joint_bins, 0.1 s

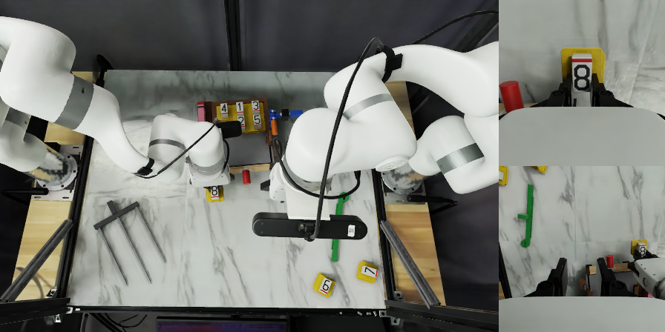R joints 21 -14 -68 1 82 -71, -147 -149 336, 1 1 -100, -1 100 1, 31. L joints -4 16 -60 -5 45 -98, -56 39 76, -2 -1 -100, -11 99 -1, 20. Camera -317 -66 991, 33 1 -94, 1 -100 0

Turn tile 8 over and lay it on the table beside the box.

128 128 128 128 128 128 92 128 131 128 128 124 128 0
